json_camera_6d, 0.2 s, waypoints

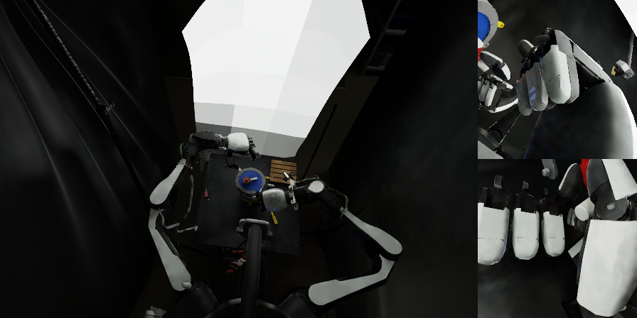R 126 163 1136, -10 42 90, 95 -23 21, 10, tips 39 90 66, 41 54 70, 22 74 4, 36 74 -10, 49 73 -28. L 27 16 1155, 38 82 42, 89 -45 8, 65, tips 22 -116 86, 21 -25 88, 23 -73 23, 40 -70 13, 57 -68 2. Camera 1168, 3 -56 -83
{"right": {"position": [0.126, 0.163, 1.136], "rotation": [-0.296, -0.877, 0.377, 0.950, -0.230, 0.211], "gripper": 0.010, "thumb": [0.039, 0.090, 0.066], "index": [0.041, 0.054, 0.070], "middle": [0.022, 0.074, 0.004], "ring": [0.036, 0.074, -0.010], "little": [0.049, 0.073, -0.028]}, "left": {"position": [0.027, 0.016, 1.155], "rotation": [-0.259, -0.345, 0.902, 0.888, -0.453, 0.082], "gripper": 0.065, "thumb": [0.022, -0.116, 0.086], "index": [0.021, -0.025, 0.088], "middle": [0.023, -0.073, 0.023], "ring": [0.040, -0.070, 0.013], "little": [0.057, -0.068, 0.002]}}

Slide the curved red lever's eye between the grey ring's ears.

{"right": {"position": [0.126, 0.164, 1.137], "rotation": [-0.298, -0.876, 0.378, 0.950, -0.233, 0.210], "gripper": 0.032, "thumb": [0.038, 0.096, 0.068], "index": [0.041, 0.049, 0.072], "middle": [0.022, 0.074, 0.004], "ring": [0.036, 0.074, -0.010], "little": [0.049, 0.073, -0.028]}, "left": {"position": [0.027, 0.017, 1.155], "rotation": [-0.264, -0.346, 0.900, 0.884, -0.461, 0.082], "gripper": 0.070, "thumb": [0.022, -0.115, 0.086], "index": [0.021, -0.026, 0.088], "middle": [0.023, -0.073, 0.023], "ring": [0.040, -0.070, 0.012], "little": [0.057, -0.068, 0.002]}}
